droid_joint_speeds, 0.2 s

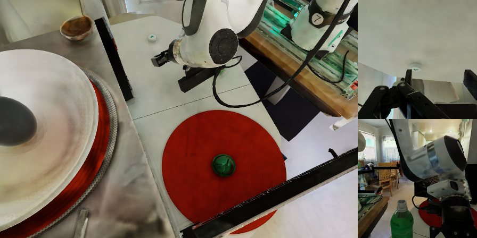R joints -32 27 15 -131 -82 130 148, 447 -274 86, -8 -69 -72, 99 -10 0, 68. Camera 768 160 696, -28 -33 -90, -75 66 0

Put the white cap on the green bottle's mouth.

[-0.20, 0.23, -0.23, 0.29, 0.12, 0.01, -0.03, 0.18]
